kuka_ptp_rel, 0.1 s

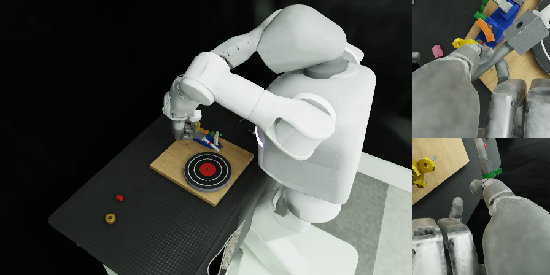R joints 109 -27 -50 66 14 17 -18, 526 -80 185, -24 88 -40, -42 28 86, 21, tips -41 -82 195, -38 -108 194, -21 -77 97, -3 -80 91, 17 -87 79. L joints 119 -7 -62 78 36 3 -35, 442 43 165, -38 -65 -66, 20 64 -74, 10, tips -40 91 190, -39 107 190, -20 80 101, 0 82 92, 19 85 84. Camera -75 837 1086, 35 -61 -71, -86 -51 1

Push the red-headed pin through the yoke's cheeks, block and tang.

R: GRIP(20.0)
L: PTP_REL {A1 0.38, A2 2.41, A3 -0.82, A4 -0.75, A5 -4.60, A6 2.41, A7 0.99}
L: GRIP(0.0)
